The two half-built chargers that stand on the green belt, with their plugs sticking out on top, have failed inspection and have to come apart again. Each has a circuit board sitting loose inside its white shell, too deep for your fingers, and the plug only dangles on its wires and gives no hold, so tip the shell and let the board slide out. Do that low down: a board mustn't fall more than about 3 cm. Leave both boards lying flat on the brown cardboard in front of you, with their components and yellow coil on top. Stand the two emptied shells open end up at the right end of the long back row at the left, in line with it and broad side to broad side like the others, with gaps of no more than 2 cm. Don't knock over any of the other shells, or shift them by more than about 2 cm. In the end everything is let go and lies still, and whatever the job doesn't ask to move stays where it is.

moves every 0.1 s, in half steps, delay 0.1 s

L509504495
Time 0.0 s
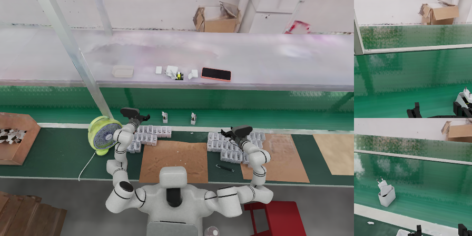C556 R581749398478558578596499527062e606745305 L448749426515558580599497484062e425747338

L521508489500498500500
L541520478500494500500
L556526471500492502500
L547518479
L545514479502496500500e510506497
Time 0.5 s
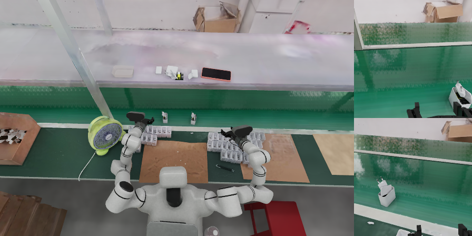C556 R581749398478558578596499527062e606745305 L457753421511558580599498487062e430751337

L551520474502492500500e510506497
L552522472500494502500
L550522472500492502500
L560522471502494502500e512492512
L560522471500496500500e488470526
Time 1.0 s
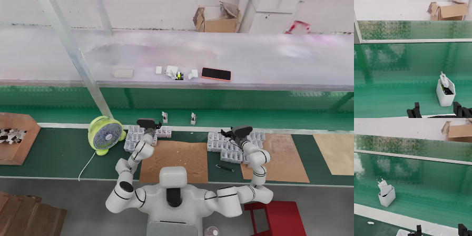C556 R581749398478558578596499527062e606745305 L472760413505558581600498496062e435751338

L521506489
L515504494503496504500
L523510489
L528510486500498502500
L519506491e503474520
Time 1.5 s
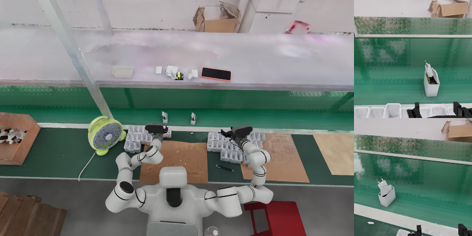C556 R581749398478558578596499527062e606745305 L478763410502558581600499498062e435747341

L515504494502498502500e501476520
L510502497
L510502497
L512504496500498500500e504478516
L513506494e503472520
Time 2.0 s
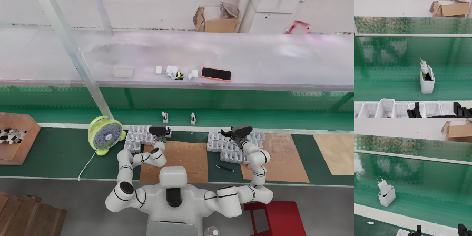C556 R581749398478558578596499527062e606745305 L481765408501558582600499500062e436743344

L510502497502498502500
L506500497
L504500499e500482512
Le496480511
L499496504
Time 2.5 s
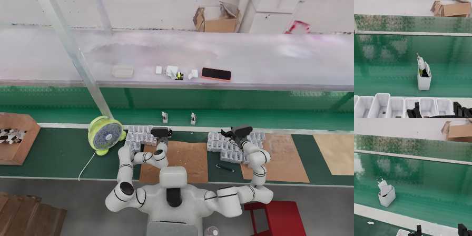C556 R581749398478558578596499527062e606745305 L482765408500557582600499501062e436740347

hold
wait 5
L498504512
L498508525504500501500
L495516545508500501500
L493522562510500501500e468478505
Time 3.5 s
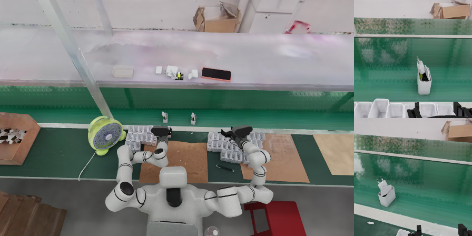C556 R581749398478558578596499527062e606745305 L483766413500554584600500500062e434738347

L489518548508498501500e473466512
L487512550509498503500
L495514559510500501500
L495516545508498501500
L493518535e496472513
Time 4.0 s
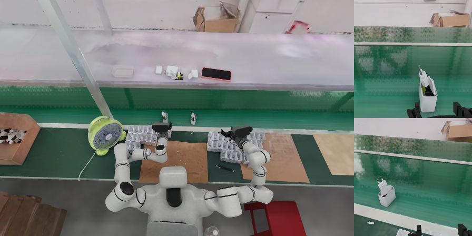C556 R581749398478558578596499527062e606745305 L482771426499548588600500501062e430735348

L499514535e496464517
L495506535
L498508529
L499512520
L500512516e502468512
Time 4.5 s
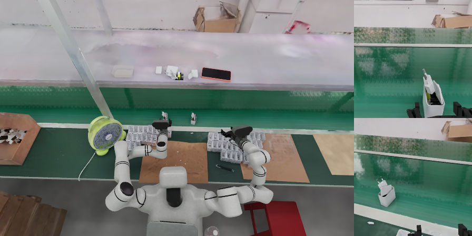C556 R581749398478558578596499527062e606745305 L481775433499548588600499502062e430730350

L502510512e502460516
L498498516
L498500516
L500508512e505476507
L501508508e508468511
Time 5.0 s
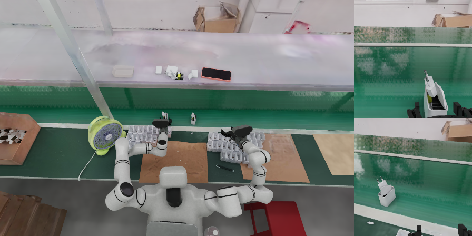C556 R581749398478558578596499527062e606745305 L481777436499548588600500502062e431725352

L501496506
L499494504
hold
hold
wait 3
L500502500502500500460
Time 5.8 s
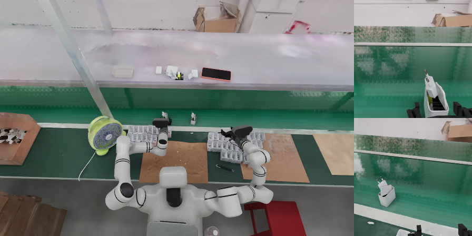C556 R581749398478558578596499527062e606745305 L481777437499547588600500501062e432722353

L500500500502500500460
L502502500500502500460
L500502500500500500470
L500500500500500500471
L500500498500500500471
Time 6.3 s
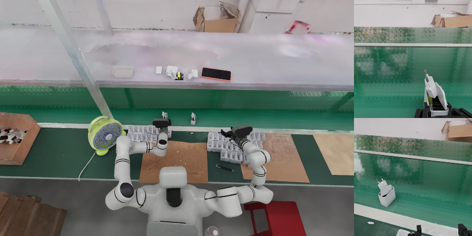C556 R581749398478558578596499527062e606745305 L482776437499547588600500501030e432722353

L500500498500500500471
L500490498
L499480496
L499462492501506504490
L500450488503512510490e483444507
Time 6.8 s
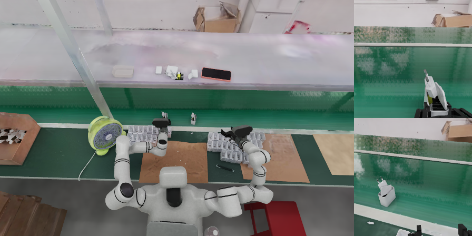C556 R581749398478558578596499527062e606745305 L481773435501548588600502498030e429718353

L496450484504520516490e472436502
L497452482505526521490
L495458481507528523490
L494462477507530523490
L493466477507530521490
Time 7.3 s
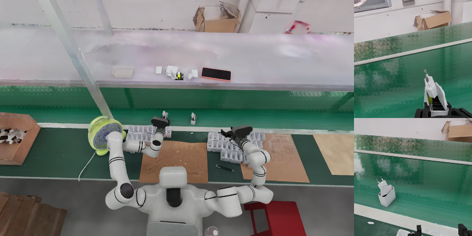C556 R581749398478558578596499527062e606745305 L481765430512546588596519477030e422708352

L489468477509528521490
L490472473509530523490
L490474471509530523490
L488476472511530521490
L487480470511530521490e439492457
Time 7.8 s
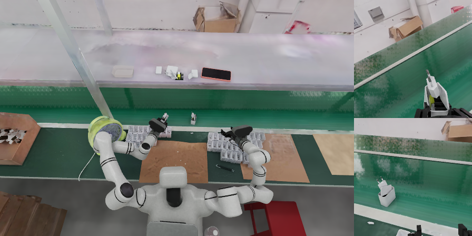C556 R581749398478558578596499527062e606745305 L480759422527542586581539455030e409700345

L487486468511530521490e438504453
L487492466511528519490
L486496464513528520490
L486498462513528518490
L481512456511524517490
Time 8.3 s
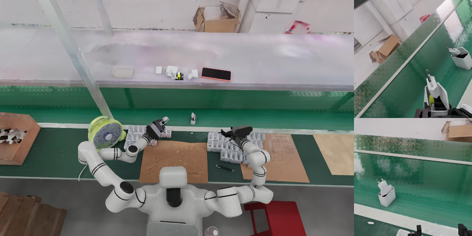C556 R581749398478558578596499527062e606745305 L479755413544538581554561442030e393705330

L485510456513524516490
L491510455513526516490
L493510455515526518490
L495508456519524517490e476534433
L497512454518524515490
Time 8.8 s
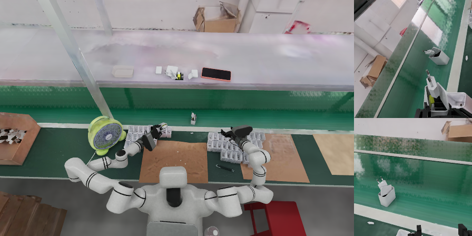C556 R581749398478558578596499527062e606745305 L477757402557535575528578443030e385714313

L501514451518524515490
L499514452521522517490
L501514451521520517490
L505516449521520517490
L506518448523520517490
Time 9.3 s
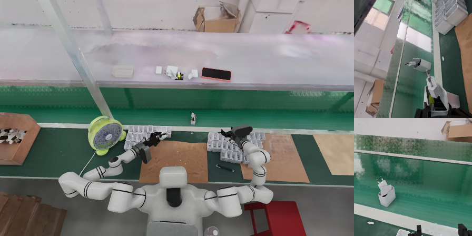C556 R581749398478558578596499527062e606745305 L478760389566531569502590457030e382720299

L506520447523520517490
L506522447523518517490
L508526444523518519490
L508526446523518517490
L509524450520516513490
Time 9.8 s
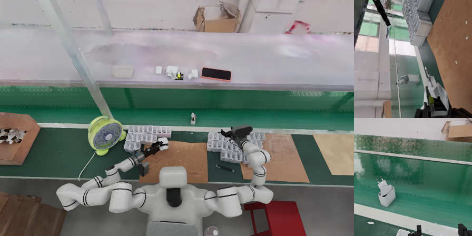C556 R581749398478558578596499527062e606745305 L480765377572528564482596478030e383724289

L505518465514510510490
L504514471511508508490
L504512475511508508490
L503512477509506507490
L503508481509504505490
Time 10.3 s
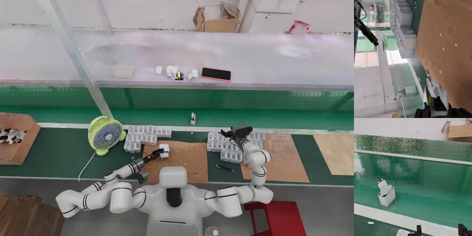C556 R581749398478558578596499527062e606745305 L481770370574528561472596490030e384725283

L504508485507504503490
L502506490505504503490
L502504490505504503490
L504506487505504503490
L502508486507504505490
